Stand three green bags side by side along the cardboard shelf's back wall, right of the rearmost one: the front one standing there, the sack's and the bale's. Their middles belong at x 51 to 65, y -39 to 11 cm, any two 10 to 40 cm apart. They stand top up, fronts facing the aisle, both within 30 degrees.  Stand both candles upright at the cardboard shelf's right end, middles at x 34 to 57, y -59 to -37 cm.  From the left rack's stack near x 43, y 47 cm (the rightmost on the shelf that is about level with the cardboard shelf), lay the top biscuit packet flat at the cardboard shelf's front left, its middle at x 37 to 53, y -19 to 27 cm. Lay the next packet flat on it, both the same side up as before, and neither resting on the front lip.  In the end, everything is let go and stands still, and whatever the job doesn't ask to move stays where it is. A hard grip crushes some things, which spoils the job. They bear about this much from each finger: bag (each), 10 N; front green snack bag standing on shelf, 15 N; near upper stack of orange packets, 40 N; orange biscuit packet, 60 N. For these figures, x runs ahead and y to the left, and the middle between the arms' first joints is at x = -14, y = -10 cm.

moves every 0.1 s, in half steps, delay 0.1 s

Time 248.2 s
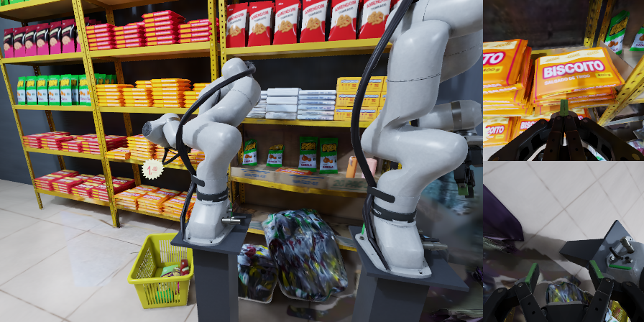C517 R697594427491587451419465453083e624460413 L424589580536551578592498460000e503497507

L490492507500502504500
L494494505
L496496502
hold
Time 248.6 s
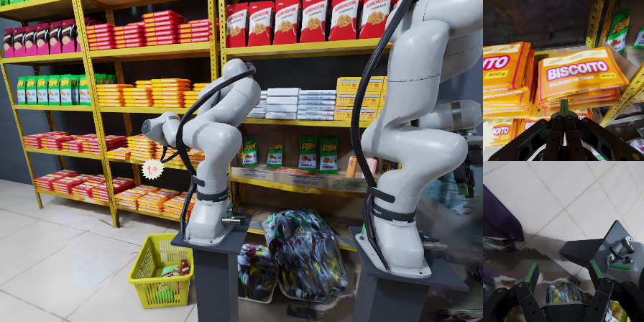C517 R697594427491587451419465453083e624460413 L423588581535552578591500459000e503497508

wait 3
L515498526
L527500554
L534502573
L519504547
